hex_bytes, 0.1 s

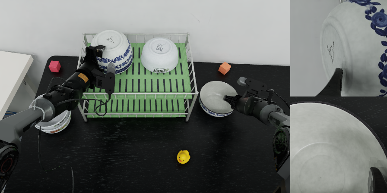R 364 799 458, 9 84 54, 93 12 -34, 16. L -139 622 523, 29 36 89, -13 93 -34, 81. Camera 859, 1 85 52, 100 -1 0

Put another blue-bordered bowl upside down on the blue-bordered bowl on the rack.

8008008007F98037F6FFF7FE7FC7FE7FB7FC80B15A
